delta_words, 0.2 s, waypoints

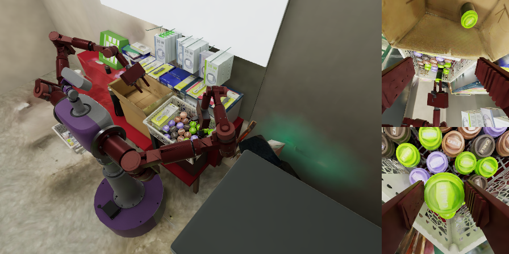R 60 954 828, -11 99 5, -17 -7 98, 43. L -319 864 1096, 55 78 -29, 47 0 88, 71. Camera 1137, 0 76 65, 100 0 0

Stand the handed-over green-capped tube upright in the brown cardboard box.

R right 0 close 9 L right 0 close 1
